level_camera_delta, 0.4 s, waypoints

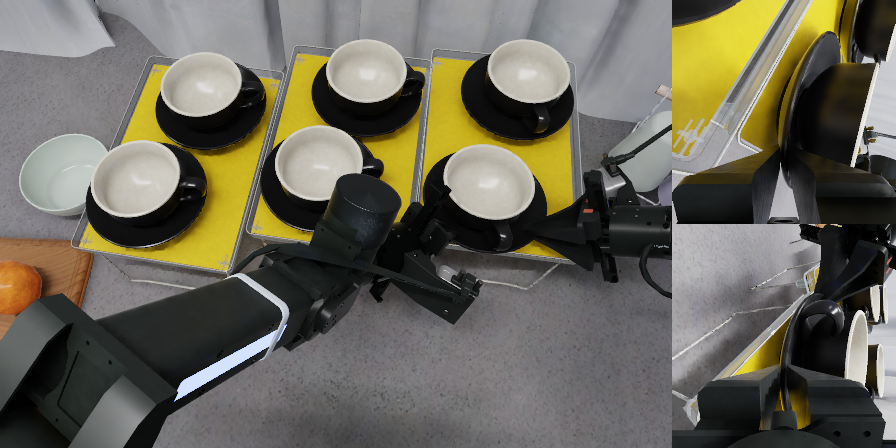R 228 590 273, -81 52 27, -41 -83 37, 5. L 124 588 268, 75 52 41, 38 -84 38, 6. Camera 752, -2 90 43, 100 2 0

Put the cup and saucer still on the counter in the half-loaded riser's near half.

R503493508507500500495 L500492505503501498494
